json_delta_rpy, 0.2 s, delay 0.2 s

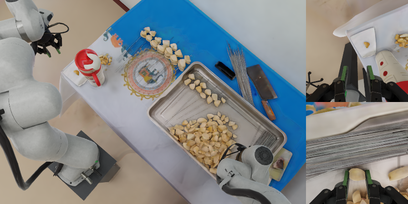R 442 -284 12, 0 -1 -100, -98 21 0, 34. L 268 690 197, -8 -16 -98, 89 -46 0, 41. Camera 133 -17 1363, 20 17 -97, 64 -77 0

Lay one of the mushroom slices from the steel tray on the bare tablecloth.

{"right": {"position": {"x": -1.0, "y": 0.9, "z": -0.1}, "rotation": {"roll": 0.5, "pitch": 0.6, "yaw": 0.0}, "grip": 0.45}}
